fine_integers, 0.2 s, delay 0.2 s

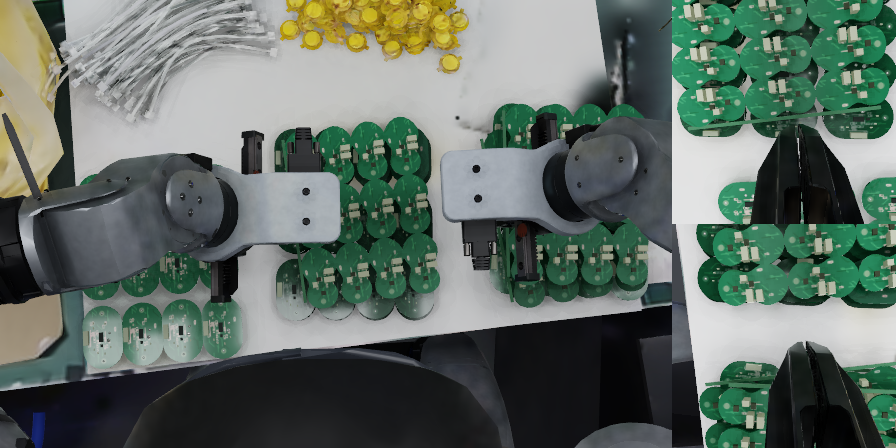R 200 -124 65, 1 43 -90, 100 -3 0, 0. L 200 31 59, 2 -42 -91, -100 4 -4, 0. Camera 100 -2 726, 15 -1 -99, -6 -100 0
20036,-12380,6454,-20034,-19477,-4511,0,20020,3144,5908,19498,-20436,4670,0

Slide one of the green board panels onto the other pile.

20197,-15444,6206,-20154,-19424,-4370,0,20670,133,6332,19344,-20514,4777,0
